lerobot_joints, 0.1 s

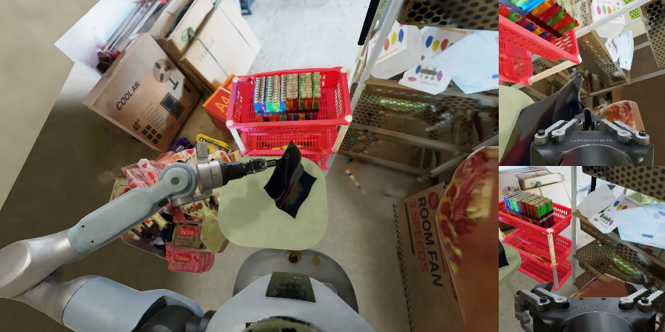R joints -141 33 137 91 47 -33 -80, 297 -574 864, 71 38 -59, 49 -87 3, 104. L joints 130 14 -95 -128 -152 21 -9, 409 33 749, 36 -83 -43, -20 -51 84, 9. Camera 163 -2 1330, 36 20 -91, 7 -98 -19
{"right_j1.pos": -140.6, "right_j2.pos": 33.1, "right_j3.pos": 137.3, "right_j4.pos": 90.8, "right_j5.pos": 47.4, "right_j6.pos": -32.8, "right_j7.pos": -80.1, "right_grip.pos": 100, "left_j1.pos": 130.4, "left_j2.pos": 13.7, "left_j3.pos": -95.3, "left_j4.pos": -127.6, "left_j5.pos": -152.1, "left_j6.pos": 20.7, "left_j7.pos": -8.9, "left_grip.pos": 9}

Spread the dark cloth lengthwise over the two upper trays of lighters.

{"right_j1.pos": -140.6, "right_j2.pos": 33.1, "right_j3.pos": 137.3, "right_j4.pos": 90.8, "right_j5.pos": 47.4, "right_j6.pos": -32.8, "right_j7.pos": -80.1, "right_grip.pos": 100, "left_j1.pos": 129.3, "left_j2.pos": 14.8, "left_j3.pos": -96.5, "left_j4.pos": -128.5, "left_j5.pos": -154.9, "left_j6.pos": 18.4, "left_j7.pos": -10.4, "left_grip.pos": 0}
